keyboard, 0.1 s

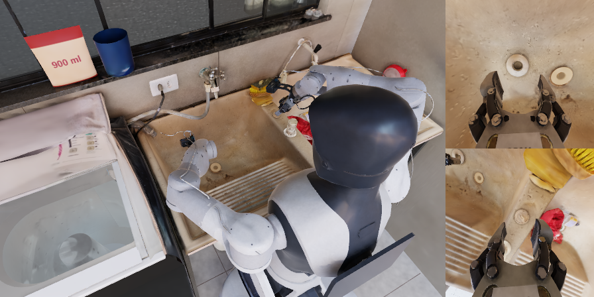R 262 938 968, -37 89 26, 55 -1 83, 53. L -140 1190 840, -25 90 35, 91 10 41, 77. Camera 1261, 0 78 62, 100 0 0

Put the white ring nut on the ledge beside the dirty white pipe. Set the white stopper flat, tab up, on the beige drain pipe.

R> x1 L> a1 f1
